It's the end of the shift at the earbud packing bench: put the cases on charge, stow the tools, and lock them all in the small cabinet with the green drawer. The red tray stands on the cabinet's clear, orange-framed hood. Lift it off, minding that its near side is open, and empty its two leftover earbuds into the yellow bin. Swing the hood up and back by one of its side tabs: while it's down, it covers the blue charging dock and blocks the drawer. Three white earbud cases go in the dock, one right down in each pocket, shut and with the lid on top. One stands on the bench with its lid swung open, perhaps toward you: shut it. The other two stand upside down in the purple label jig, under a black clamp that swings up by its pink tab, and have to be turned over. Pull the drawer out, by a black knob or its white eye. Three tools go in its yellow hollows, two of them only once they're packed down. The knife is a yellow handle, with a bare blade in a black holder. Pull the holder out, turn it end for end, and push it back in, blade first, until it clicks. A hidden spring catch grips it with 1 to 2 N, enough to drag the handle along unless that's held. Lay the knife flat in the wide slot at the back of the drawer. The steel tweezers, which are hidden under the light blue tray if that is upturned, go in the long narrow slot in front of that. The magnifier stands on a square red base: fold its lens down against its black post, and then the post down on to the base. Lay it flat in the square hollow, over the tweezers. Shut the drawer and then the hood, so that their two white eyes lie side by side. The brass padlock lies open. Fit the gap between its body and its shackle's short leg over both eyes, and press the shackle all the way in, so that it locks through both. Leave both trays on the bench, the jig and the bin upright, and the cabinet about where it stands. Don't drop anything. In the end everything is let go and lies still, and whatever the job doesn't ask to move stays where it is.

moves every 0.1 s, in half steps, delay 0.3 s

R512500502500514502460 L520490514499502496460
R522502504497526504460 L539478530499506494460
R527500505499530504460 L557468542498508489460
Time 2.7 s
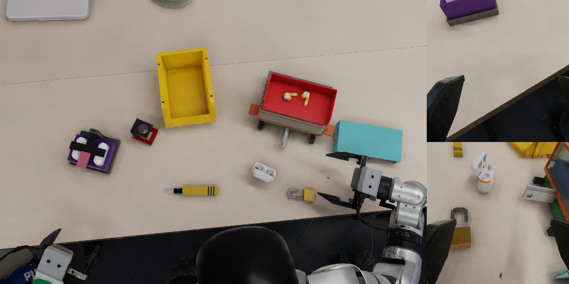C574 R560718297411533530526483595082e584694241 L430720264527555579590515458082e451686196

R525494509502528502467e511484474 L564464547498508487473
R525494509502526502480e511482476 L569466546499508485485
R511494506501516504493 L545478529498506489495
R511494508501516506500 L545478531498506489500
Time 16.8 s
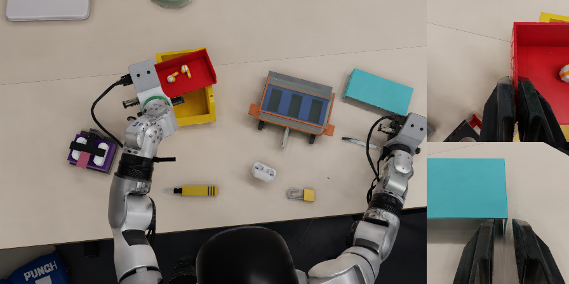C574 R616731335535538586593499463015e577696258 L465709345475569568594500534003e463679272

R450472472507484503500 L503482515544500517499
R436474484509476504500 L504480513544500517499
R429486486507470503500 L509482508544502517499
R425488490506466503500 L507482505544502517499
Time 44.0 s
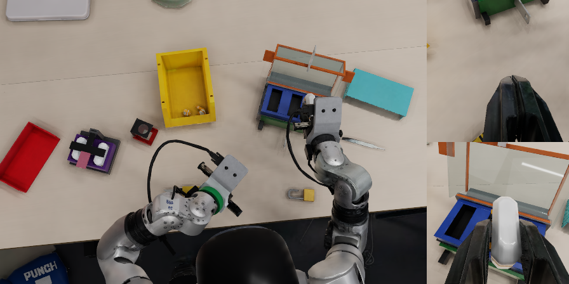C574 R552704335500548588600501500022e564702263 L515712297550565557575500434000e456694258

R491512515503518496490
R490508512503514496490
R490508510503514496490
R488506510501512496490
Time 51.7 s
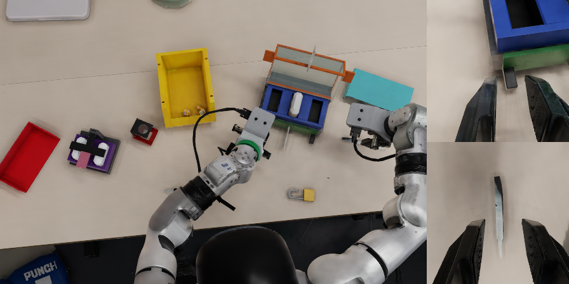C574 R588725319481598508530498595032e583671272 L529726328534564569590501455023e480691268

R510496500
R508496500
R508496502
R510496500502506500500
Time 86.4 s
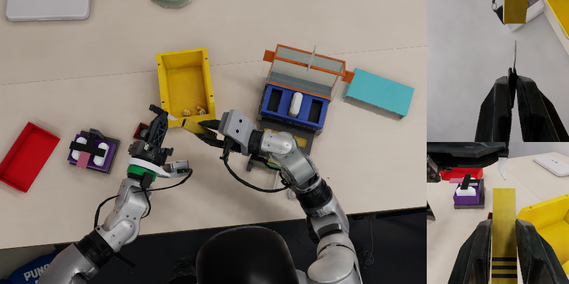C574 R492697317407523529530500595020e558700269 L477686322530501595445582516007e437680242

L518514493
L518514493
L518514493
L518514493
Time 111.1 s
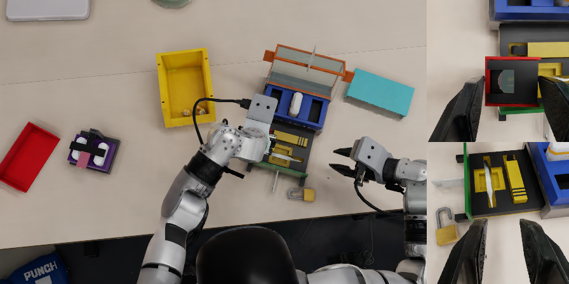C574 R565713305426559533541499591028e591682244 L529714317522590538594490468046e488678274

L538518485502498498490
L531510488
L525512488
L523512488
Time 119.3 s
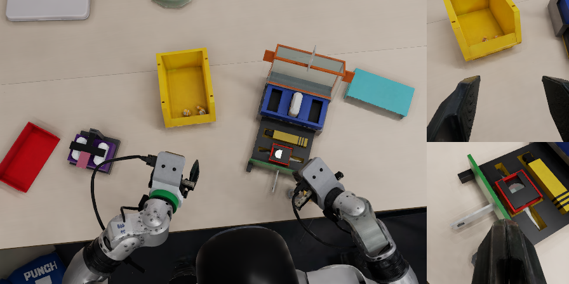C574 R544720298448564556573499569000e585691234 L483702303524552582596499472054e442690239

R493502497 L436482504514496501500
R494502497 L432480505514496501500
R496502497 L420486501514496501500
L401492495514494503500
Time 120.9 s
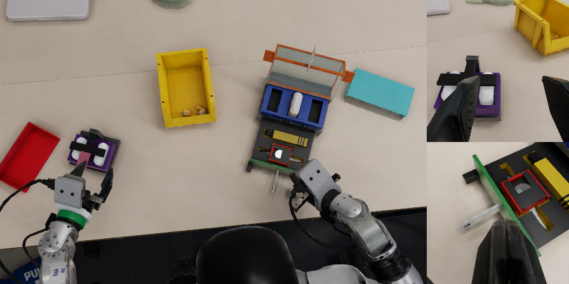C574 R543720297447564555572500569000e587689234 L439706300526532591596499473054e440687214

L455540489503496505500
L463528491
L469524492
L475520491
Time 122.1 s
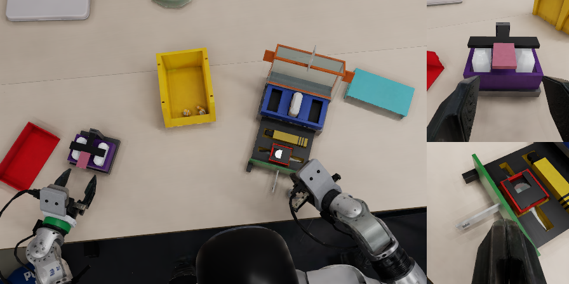C574 R543720297447565555572500569000e588686234 L429719299526528593596500473054e443693219

L489500494
L489500494
L489498494
L489498494
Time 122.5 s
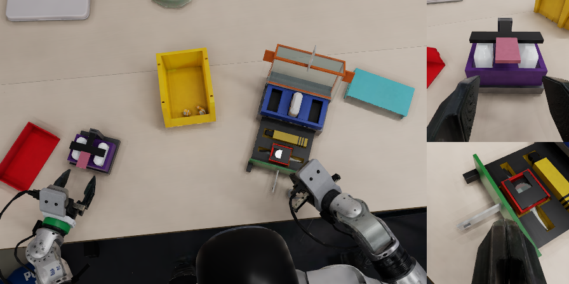C574 R543720297447565555572500569000e589686235 L429720299526528592596500473054e443693220

L491498496
L494498499
hold
hold
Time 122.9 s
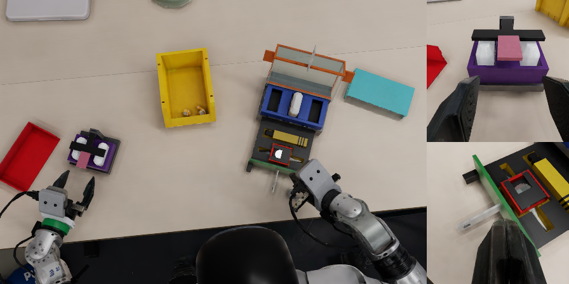C574 R543720297447564555572500569000e589686235 L428720298525529593596501474054e443693220

hold
L500500500500500498460
L500500500500500498460
L500500500500500500461
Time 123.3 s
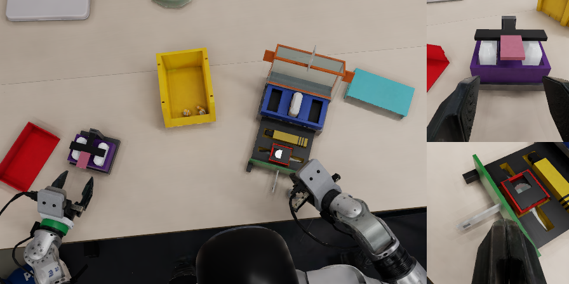C574 R543720297447565555572500569000e589686235 L427720298525529593597501474054e443693220

L500500500502500500479
hold
hold
hold
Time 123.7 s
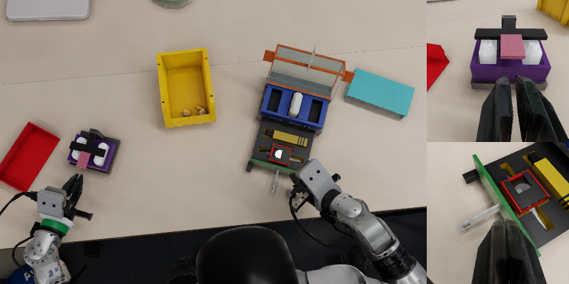C574 R543720297447565555572500569000e589686235 L427720298525529593597501474000e443693220

hold
R500508500 L506504513
R500518500 L510506524
R500524502 L512506531
R502526502 L511508529
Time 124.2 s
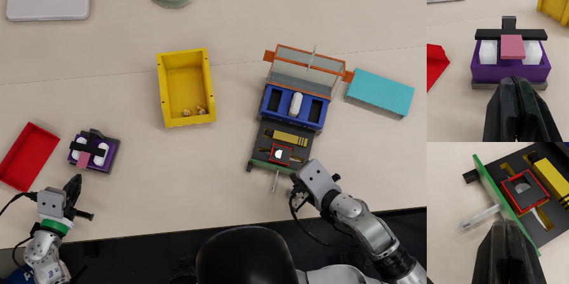C574 R543720297447565555572500569000e589686235 L427719298525527593597501474000e443693220

R505524517 L507492518
R510522534 L505476507
R515514552 L506462503
R522508563 L502450509
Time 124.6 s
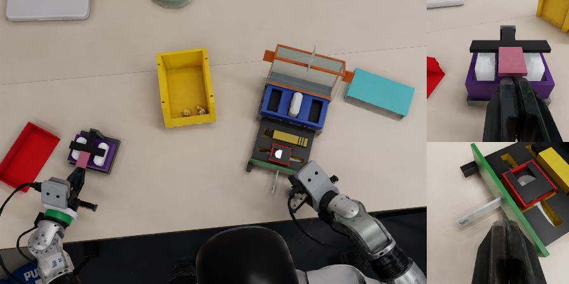C574 R543725297447565555572501569000e588687236 L429719303525527593596501474000e443693223

R526502568 L504452513
R526502568 L506454513
R526502566 L505456517
R524500564 L506458520
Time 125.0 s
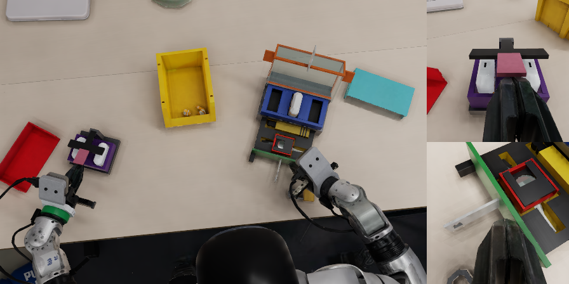C574 R545726307446564554572501570000e587689243 L430713304525529592596502473000e441691222

R524502557 L505462525
R523500551 L507462528
R520498545 L508466532
R517498540 L512474533
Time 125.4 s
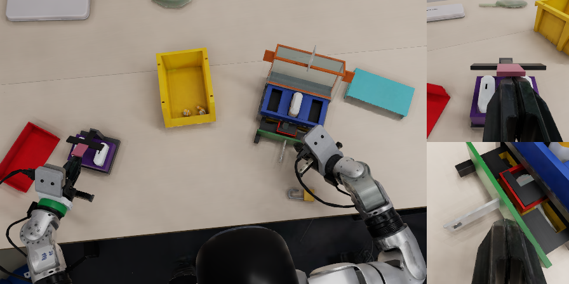C574 R548727318446564554572502569000e586689251 L431706308525529592596502473000e439688224

R511498527 L512480535
R507496516 L511484537
R502494509 L509490538
R502490509 L507494538
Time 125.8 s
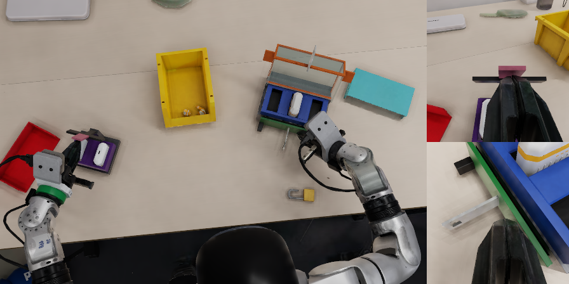C574 R551727324446565554572502569000e584689256 L432700314525528593596502473000e438686228

R498484498 L508502534
R494480489 L507508530
R491476482 L503510525
R492482486 L501506516
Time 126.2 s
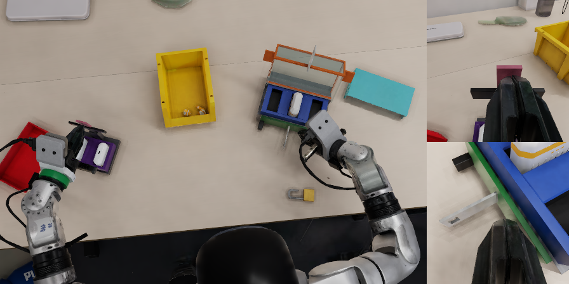C574 R551728324447565554572502569000e584688256 L434698321526527593596501473000e438686234

R494484489 L502504513
R494486489 L502502513
R494486487 L503502515
R494486487 L501502515e509508518
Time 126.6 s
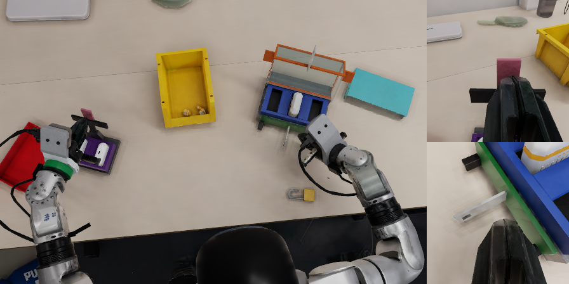C574 R550726321447565554572500570000e586688254 L435699324526528592596500473000e438686238

R494486487 L503502515
R496488491 L500498512
R497490495 L497494507
R498492500 L499496504
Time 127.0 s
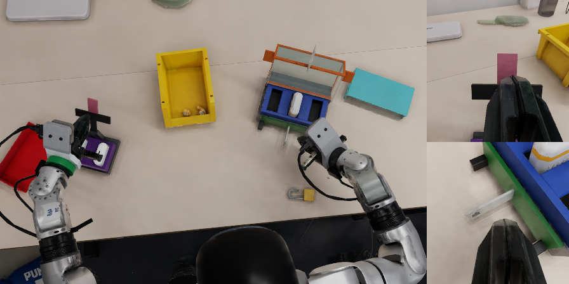C574 R550724318447565555572500569000e586688252 L436700326525528592596500473000e439687240

R500494500 L502496502
R500496500 L504496503
R500496500 L504496503
L502496502
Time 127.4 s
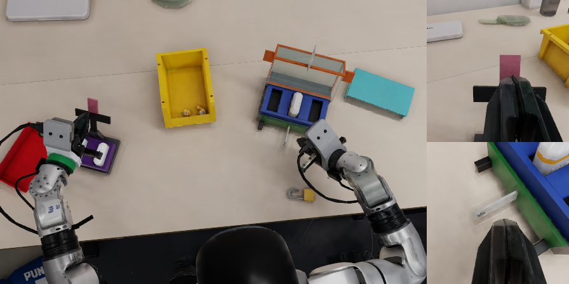C574 R549724318447565555572500569000e587687252 L435700327525529593597501474000e440687241

L502496502
hold
hold
hold
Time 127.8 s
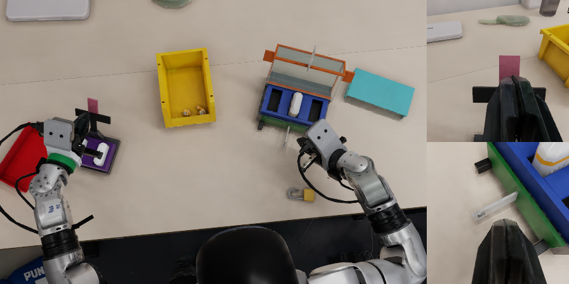C574 R549723318447565555572500569000e587687251 L435699327525528593597501474000e440687241

hold
L495496483496500499534
L489494463494500501534
L485500462481500504524
L489502473470502507506
L479516473464500509500
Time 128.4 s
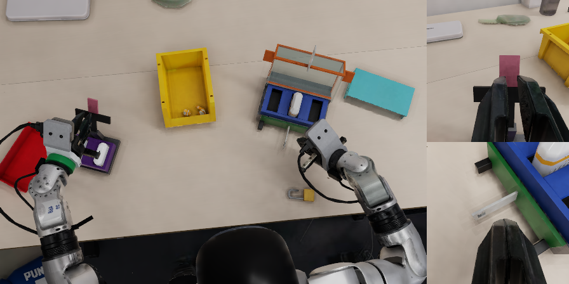C574 R549723318447565555572500569000e587687251 L434700324524531592597502474028e439686240

L474538465460500509500
L470554466466498506500
L469556472477498504500
L474552477485498503500
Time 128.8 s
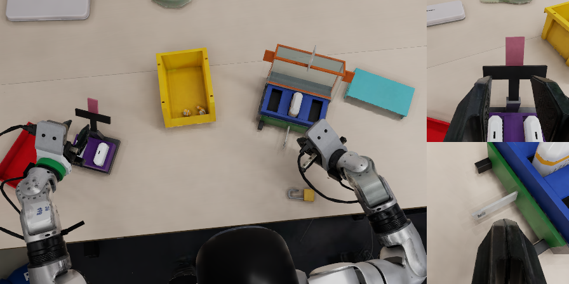C574 R549723318447565555572500569000e587687251 L431701319523549584596503473033e436681238

L479540482491498504500
L486530487491500502500
L490526490
L489524492
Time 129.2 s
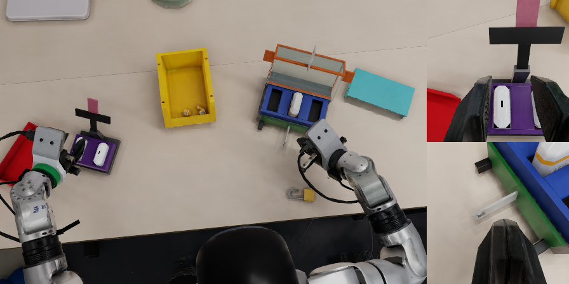C574 R549723318447565555572500569000e587687251 L427709315521558579596502473033e436680238

L491522494
L491524492
L491524492
L491522492
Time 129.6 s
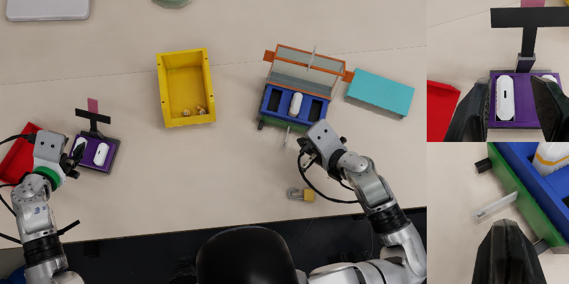C574 R549723318447565555572500569000e587687251 L426712315521559578596502472033e436681238

L491520492
L493514493
L495510495
L497508495
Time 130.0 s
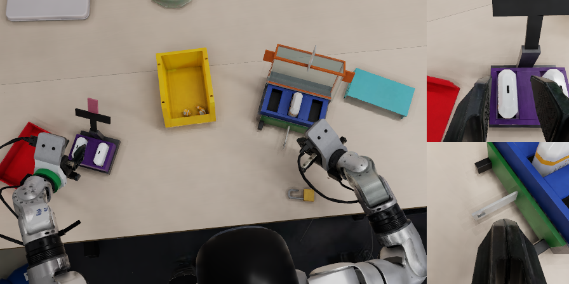C574 R549723318447565555572500569000e587687251 L426715314521559578596502472033e436682238

L497508495
L497506495
L495506495
L497504495
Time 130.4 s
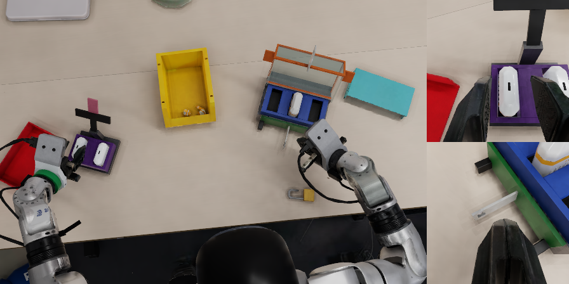C574 R549723318447565555572500569000e587687251 L426716314521559578596502472033e437682238

L496502497
hold
hold
hold
L499508504500498502500
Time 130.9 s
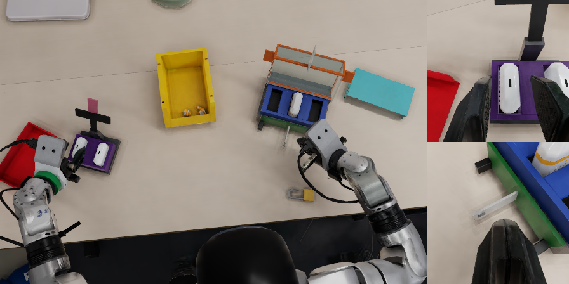C574 R549723318447565555572500569000e587687251 L425716313521560577596502473033e437682238

L501514506
L503518507
L501514506
L501512506
L500514508
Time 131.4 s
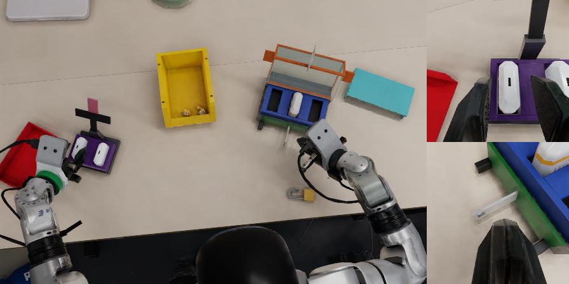C574 R549723318447565555572500569000e587687251 L426719314521560577596502473033e437683239

L502516509
L503514507
L504508503
hold
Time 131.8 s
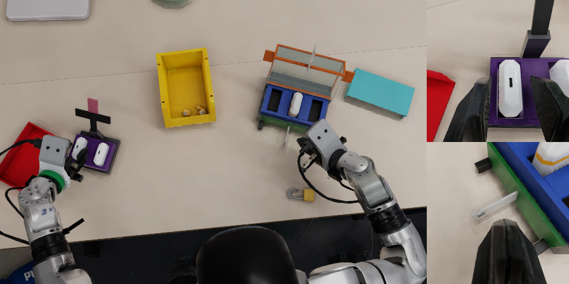C574 R549723318447565555572500569000e587687251 L426721315520560577596502473033e438684240

hold
hold
R500500500500500500538 L502500502500500500467
R500500500500500500538 L502500502500502500467
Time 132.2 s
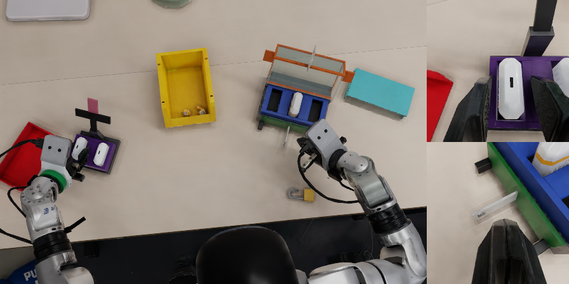C574 R549723318447565555572500569000e587687251 L426722315520560577596502473033e438685240

R500500500500500500527 L502500500500502500480
R500500500500500500508 L500500500500500500480
L500500500500500500480
hold
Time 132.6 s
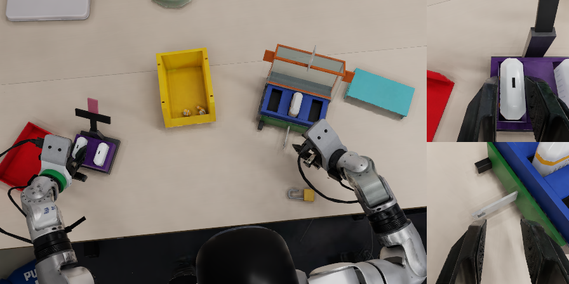C574 R549723318447565555572500569037e587687251 L426722315520560577596503473022e438684240

hold
R492490500501502515500 L500482500
R481480503501502527500 L500466500
R475468505503502537500 L502452500
R475468505503502539500 L502446500
R475468503502502541500 L520440494503502486490
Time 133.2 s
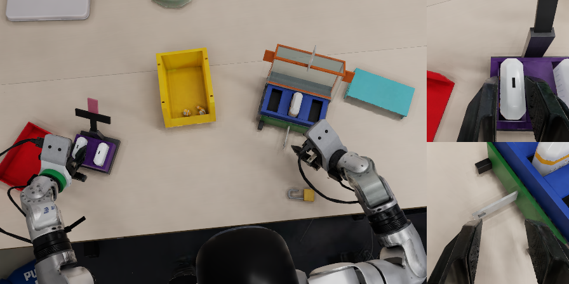C574 R548722318444561555573504569037e586688251 L425720315519561577596504473022e438683240

R473468503500502541500 L537432489506506477490
R475470503501502539500 L554432482508508467490
R477472502501500537500 L563434478509510463490
R483476503503500527500 L554444484510510469490
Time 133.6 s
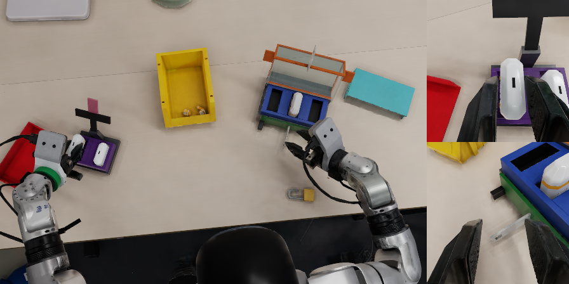C574 R543717319432546557571520568037e585691249 L428711314523560577596499472022e436680238

R483476503503500527500 L559446489510510469490
R477474504502502531500 L565448490511510465490
R481478503501502527500 L555458490508508471490
R481476503503500529500 L560462495508508469490
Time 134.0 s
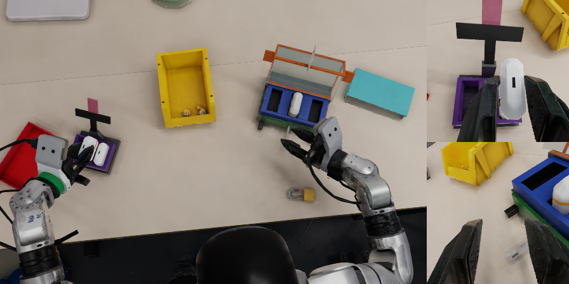C574 R540713319426534558567532567037e582694249 L437703310538552577593483466022e435680234

R479472502502500531500 L568462497508508467490
R481476503501500527500 L560470497506508471490
R481476503503500527500 L561472500506508471490
R479474502502500531500 L569474503506508467490
